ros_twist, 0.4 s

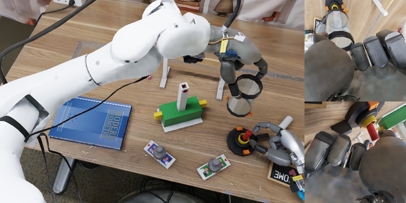R 463 -167 69, 21 83 -51, -97 25 1, 28, tips -43 -145 235, -41 -180 234, -11 -138 135, 9 -142 131, 21 -151 119. L 467 -72 311, -12 -13 -98, 86 -50 -4, 61, tips -61 138 231, -63 214 230, -18 148 133, 0 151 127, 13 162 117. Camera 28 57 903, 51 11 -86, 20 -98 0

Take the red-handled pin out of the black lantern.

right_twist: {linear: {x: 0.007, y: 0.025, z: -0.014}, angular: {x: 0.00, y: 0.01, z: -0.02}}
right_gripper: {position: 0.031}
right_thumb: {thumb_x: 0.000, thumb_y: 0.000, thumb_z: 0.000}
right_index: {index_x: 0.000, index_y: 0.000, index_z: 0.000}
right_middle: {middle_x: 0.000, middle_y: 0.000, middle_z: 0.000}
right_ring: {ring_x: 0.000, ring_y: 0.000, ring_z: 0.000}
right_little: {little_x: 0.000, little_y: 0.000, little_z: 0.000}
left_twist: {linear: {x: 0.000, y: 0.000, z: 0.000}, angular: {x: 0.00, y: 0.00, z: 0.00}}
left_gripper: {position: 0.018}
left_thumb: {thumb_x: 0.000, thumb_y: 0.000, thumb_z: 0.000}
left_index: {index_x: 0.000, index_y: 0.000, index_z: 0.000}
left_middle: {middle_x: 0.000, middle_y: 0.000, middle_z: 0.000}
left_ring: {ring_x: 0.000, ring_y: 0.000, ring_z: 0.000}
left_little: {little_x: 0.000, little_y: 0.000, little_z: 0.000}
